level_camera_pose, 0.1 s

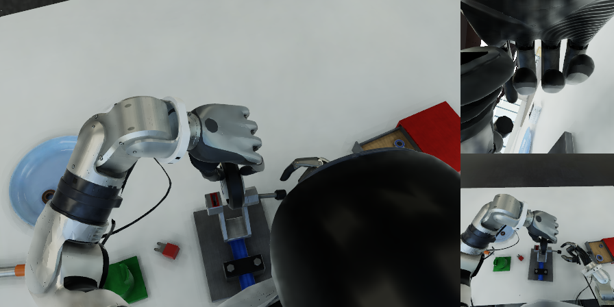R 90 635 305, -97 6 -22, 22 1 -97, 34, tips -7 -67 137, -7 -115 135, 5 -76 88, 19 -80 85, 30 -85 75. L 2 531 281, -1 100 -1, 97 1 24, 19, tips -1 79 133, -3 112 133, 7 79 84, 22 81 85, 36 82 77. Camera 714, 0 86 50, 100 0 0
R522659326403506478522501403034t500500500i500500500m500500500r500500500l500500500 L501633320499600499597501524019t500500500i500500500m500500500r500500500l500500500

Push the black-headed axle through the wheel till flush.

R523659326403506478522500402032 L501633320499600499597501524000
